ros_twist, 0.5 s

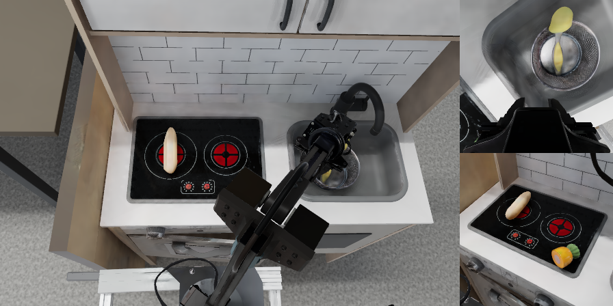R 259 -207 116, 3 0 -100, -56 -83 -2, 30. Camera -2 0 774, 40 -6 -92, -5 -100 4

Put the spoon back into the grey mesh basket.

twist: {linear: {x: -0.004, y: 0.030, z: 0.021}, angular: {x: 0.07, y: 0.08, z: 0.00}}
gripper: {position: 0.031}
